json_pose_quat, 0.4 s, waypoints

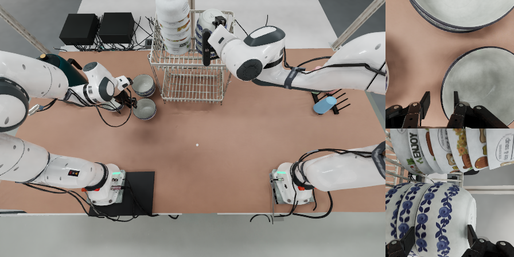R 578 -75 464, 92 20 -34, 34 6 94, 77. L 430 422 76, -3 -16 -99, -15 -98 16, 40. Camera -55 18 936, 36 1 -93, -1 -100 -2
{"right": {"position": [0.578, -0.075, 0.464], "rotation": [0.356, 0.518, 0.636, 0.448], "gripper": 0.077}, "left": {"position": [0.430, 0.422, 0.076], "rotation": [0.080, 0.994, -0.075, -0.007], "gripper": 0.040}}

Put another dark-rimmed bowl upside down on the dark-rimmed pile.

{"right": {"position": [0.572, -0.077, 0.458], "rotation": [0.357, 0.519, 0.635, 0.446], "gripper": 0.038}, "left": {"position": [0.436, 0.418, 0.069], "rotation": [0.085, 0.993, -0.080, -0.007]}}
